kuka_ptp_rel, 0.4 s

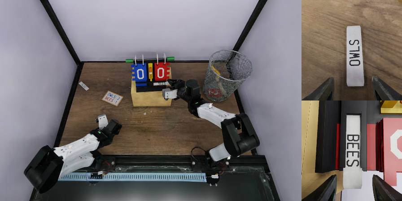R joints 23 86 43 25 -14 -84, 398 -94 198, 76 58 -30, 35 3 94, 42. L joints -39 57 13 -24 -38 -52, 201 287 30, 62 31 -72, 40 -91 -4, 44. Camera -172 3 959, 52 1 -86, 0 -100 -1

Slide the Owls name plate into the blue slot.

R: PTP_REL {A1 0.00, A2 0.00, A3 0.00, A4 -0.12, A5 0.00, A6 0.00}
L: PTP_REL {A1 -0.09, A2 3.05, A3 -1.69, A4 4.26, A5 -0.04, A6 -0.74}
L: GRIP(44.2)
